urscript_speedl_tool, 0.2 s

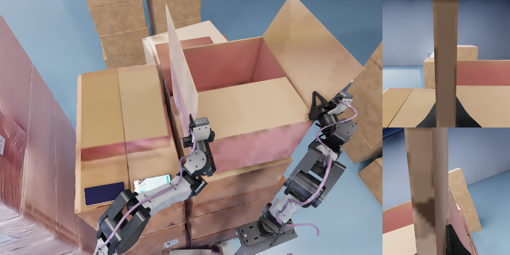R 451 679 621, -20 -19 96, 90 35 25, 4. L 4 678 516, -24 -21 95, 97 -1 25, 3. Camera 1024, 0 82 57, 100 0 0

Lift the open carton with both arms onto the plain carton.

speedl(in_tool([-0.053, -0.018, -0.002, 0.13, -0.33, 0.20]), a=5) # right
rq_move(255) # right
speedl(in_tool([-0.006, -0.012, 0.000, 0.08, 0.00, -0.04]), a=5) # left
rq_move(255) # left
